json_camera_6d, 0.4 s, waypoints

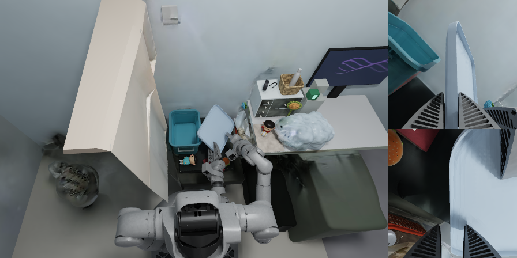R 219 47 1410, -20 -25 95, -69 -65 -32, 39. L 114 96 1352, -4 -82 57, 69 -44 -58, 22. Camera 1352, 1 -52 -86
{"right": {"position": [0.219, 0.047, 1.410], "rotation": [-0.699, 0.714, 0.043, -0.686, -0.653, -0.321], "gripper": 0.039}, "left": {"position": [0.114, 0.096, 1.352], "rotation": [-0.727, -0.369, -0.579, 0.686, -0.438, -0.581], "gripper": 0.022}}

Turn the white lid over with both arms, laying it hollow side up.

{"right": {"position": [0.219, 0.048, 1.411], "rotation": [-0.698, 0.715, 0.042, -0.687, -0.652, -0.319], "gripper": 0.000}, "left": {"position": [0.114, 0.096, 1.352], "rotation": [-0.727, -0.369, -0.580, 0.686, -0.438, -0.581], "gripper": 0.000}}
